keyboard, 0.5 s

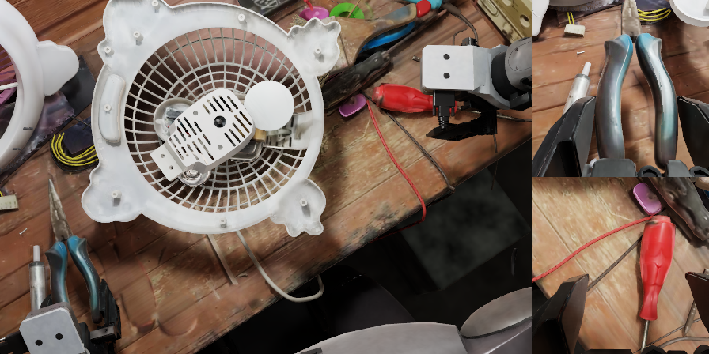R 195 704 254, -44 90 6, 4 -4 100, 68. L -208 716 34, -21 54 81, 97 -1 26, 55. Camera 782, 0 97 23, 100 0 0

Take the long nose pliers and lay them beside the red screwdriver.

R> a35 r29 s21 k1 q7 j1 L> d16 r34 w3 e16 x17
